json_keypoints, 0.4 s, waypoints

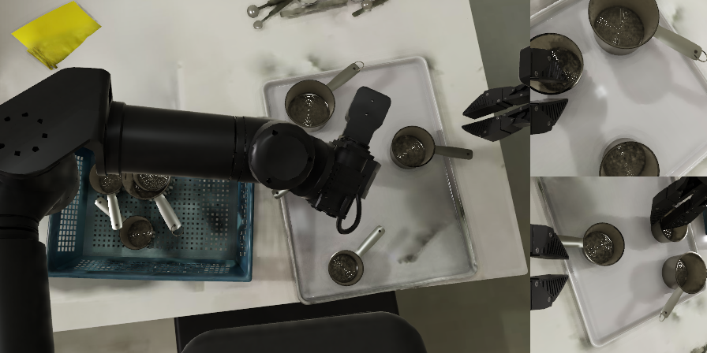R 366 -343 98, 8 44 -89, 96 -27 -4, 19. L 323 -121 41, 20 -6 -98, -53 -84 -6, 20. Camera 163 -6 862, 20 1 -98, -12 -99 -4
{"right": {"points": [355.5, -395.8, 205.2, 346.9, -337.9, 98.7, 384.4, -348.5, 97.1]}, "left": {"points": [298.7, -114.4, 158.6, 312.0, -138.2, 40.0, 333.4, -104.3, 42.4]}}

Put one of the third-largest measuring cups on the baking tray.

{"right": {"points": [355.3, -396.0, 205.8, 346.8, -338.2, 99.1, 385.2, -349.3, 97.5]}, "left": {"points": [294.2, -85.2, 199.0, 303.5, -106.4, 79.5, 329.1, -74.1, 82.9]}}
